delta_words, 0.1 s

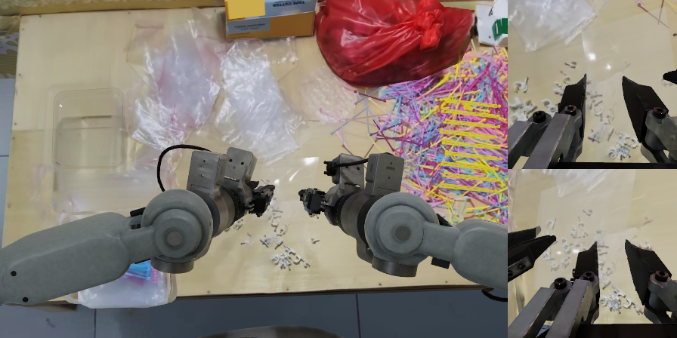R 94 1059 270, -33 87 38, 93 37 -6, 24. L 18 1061 285, 40 83 40, 90 -28 -32, 29. Camera 1178, 0 96 29, 100 0 0

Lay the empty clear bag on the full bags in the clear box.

R left 55 up 31 near 17 tipaway 1 ccw 2 tipleft 1 close 1 L left 38 up 31 near 22 cw 1 tipright 1 close 1
